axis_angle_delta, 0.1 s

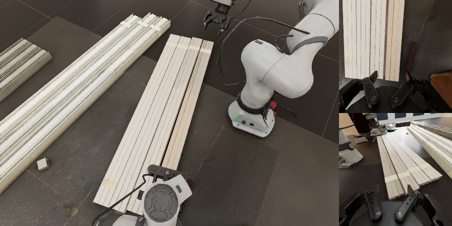R 376 -760 108, -3 77 -64, 100 -3 -8, 88. L 97 114 116, 9 -4 -100, -93 -36 -7, 88. Camera 39 135 886, 27 -38 -88, -82 -57 0

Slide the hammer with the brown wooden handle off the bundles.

right position: 0.7 -2.1 -2.4; rotation: 0.32 -0.22 0.92 9.2
left position: -3.8 -1.6 -2.0; rotation: 0.11 0.46 -0.88 5.3
